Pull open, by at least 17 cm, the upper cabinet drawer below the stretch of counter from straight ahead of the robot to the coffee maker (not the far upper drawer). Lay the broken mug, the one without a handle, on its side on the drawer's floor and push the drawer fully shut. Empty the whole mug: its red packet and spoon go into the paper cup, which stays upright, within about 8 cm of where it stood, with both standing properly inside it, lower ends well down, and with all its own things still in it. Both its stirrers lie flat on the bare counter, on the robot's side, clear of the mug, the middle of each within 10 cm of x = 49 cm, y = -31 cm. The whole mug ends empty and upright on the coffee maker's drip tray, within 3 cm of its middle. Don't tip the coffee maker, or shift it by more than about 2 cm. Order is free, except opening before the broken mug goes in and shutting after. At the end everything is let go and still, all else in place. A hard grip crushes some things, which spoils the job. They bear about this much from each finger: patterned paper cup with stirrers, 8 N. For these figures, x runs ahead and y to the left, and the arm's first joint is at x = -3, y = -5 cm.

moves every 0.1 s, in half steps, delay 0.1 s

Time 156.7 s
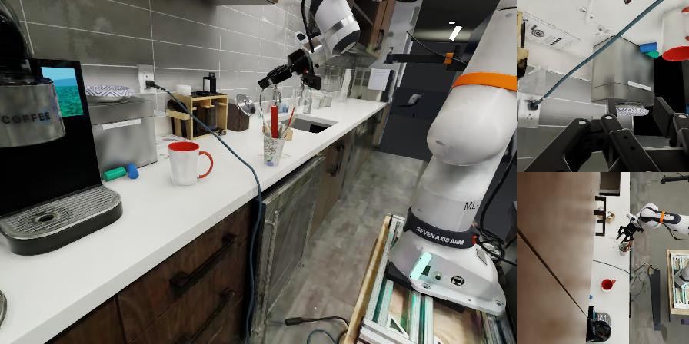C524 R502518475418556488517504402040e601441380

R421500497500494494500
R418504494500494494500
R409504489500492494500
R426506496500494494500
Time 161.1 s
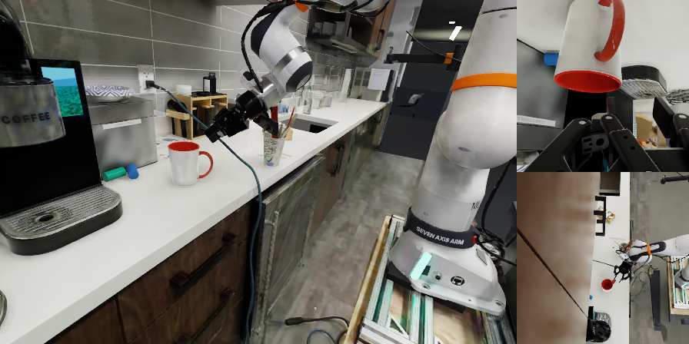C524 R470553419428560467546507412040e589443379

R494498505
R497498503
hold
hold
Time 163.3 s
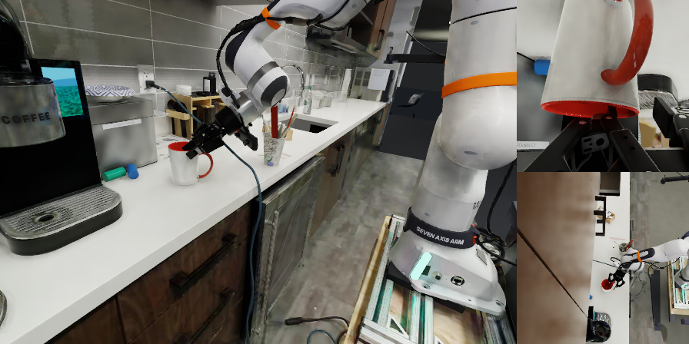C524 R455564414428560466547506412040e574449385

R489508496
R492504498
R496502501
hold
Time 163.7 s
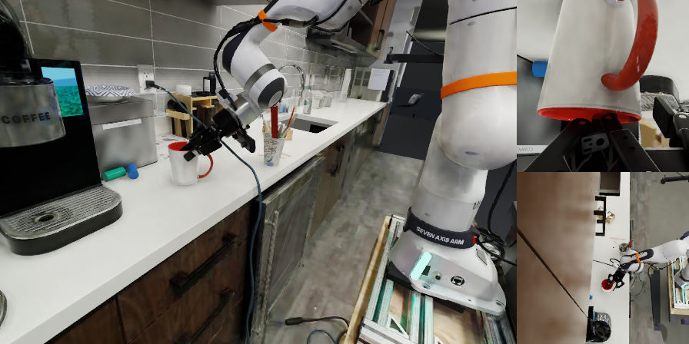C524 R454565414428560465547506412040e573450386

hold
hold
hold
hold
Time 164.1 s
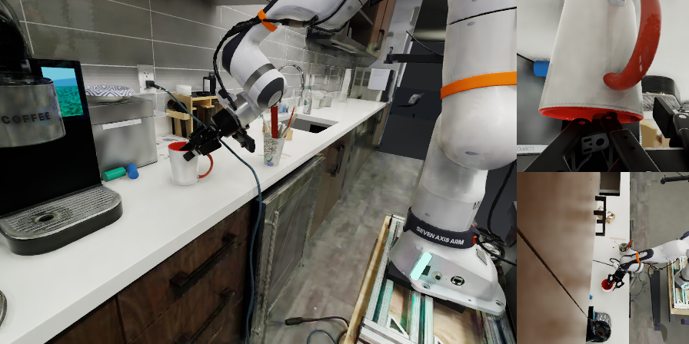C524 R454565414428560466547507412040e573450386

hold
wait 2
R500500500500500500460
R500500500500500500460
R500500500500500500463
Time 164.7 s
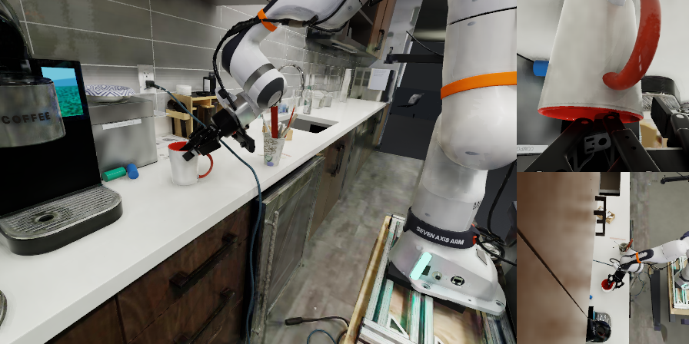C524 R454565414428560466547507412027e573450385

R500500500500500500473
R500500500500500500482
R501500498500500500490
R501500498500500500490
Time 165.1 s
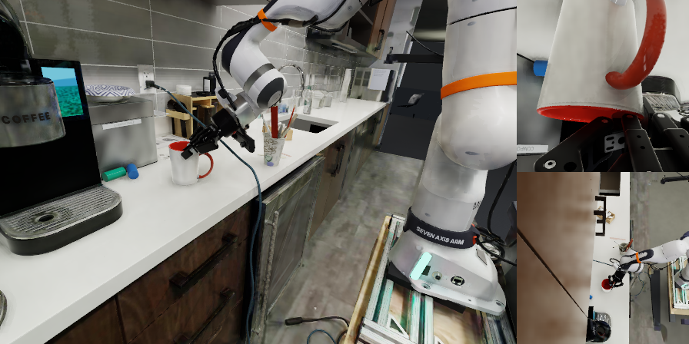C524 R454565414428560466547507412010e573450385

R501500498500500500490
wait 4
R503472490
R506446481
R502428453500490500490
R502412425500482500490
R499416408498472499490
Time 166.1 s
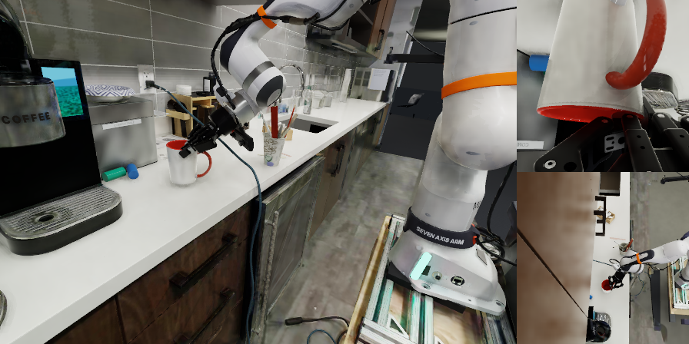C524 R452562409429561464550508414010e574449384

R498428397498464499490
R502444411496466499490
R499454416494464498490
R494458417494462498490
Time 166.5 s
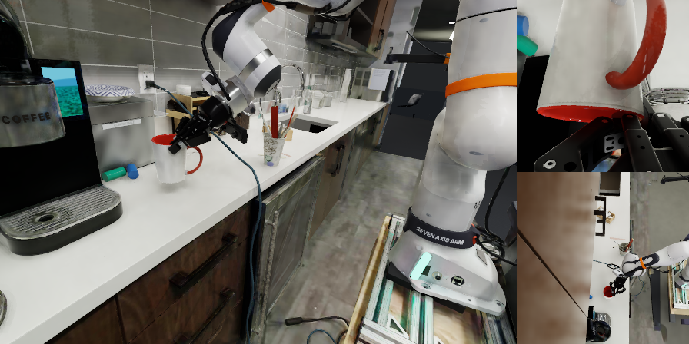C524 R450556395436561454564509424010e576447381

R491460428494464498490
R484460424495462496490
R481464419495460496490
R481470427495464496490
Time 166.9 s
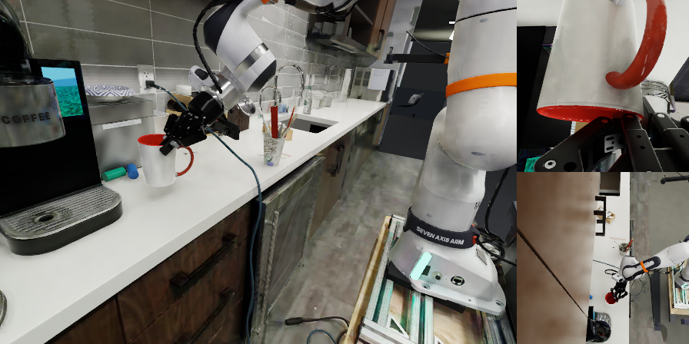C524 R449552383446561442577510437010e575448380

R472474429495466496490
R464478428495466494490
R468480442495472494490
R453484448495480494490
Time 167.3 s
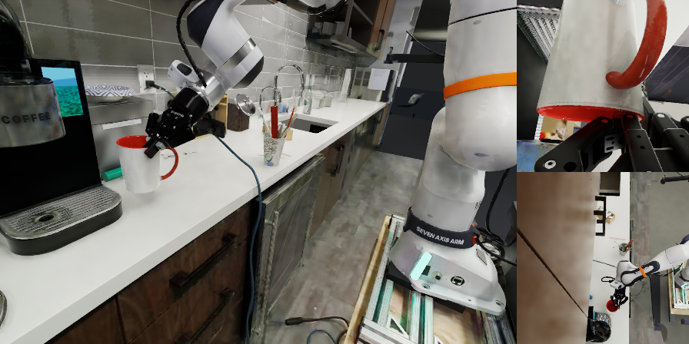C524 R443550370456560434587510452010e569451381

R441490453495486494490
R443492461495488494490
R432496462496492493490
R425498464498496493490
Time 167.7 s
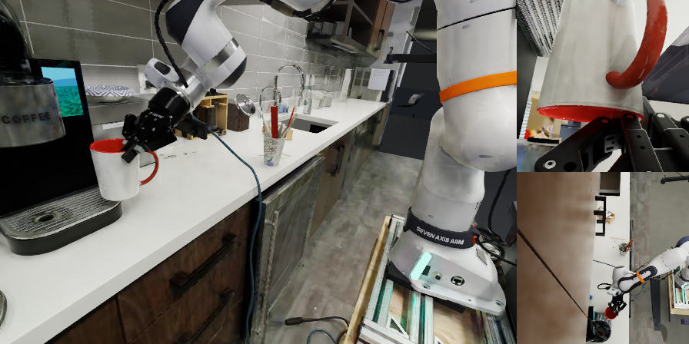C524 R436551363459560431589510456010e563454381

R428498469498498493490
R429500474
R433502479
R441500486
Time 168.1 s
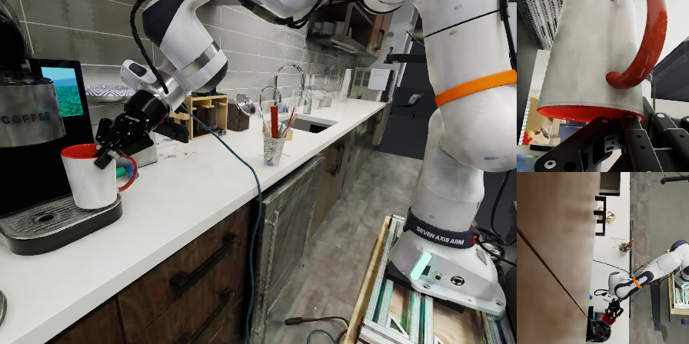C524 R427553357461559430590508457010e556459381

R449500490
R456498493
R462496495
R468494496
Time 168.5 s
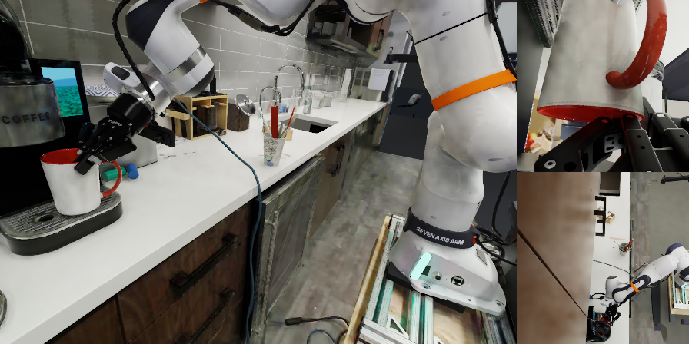C524 R421554354461559430590508457010e552463381

R473492500
R477494501
R480496502
R480500502
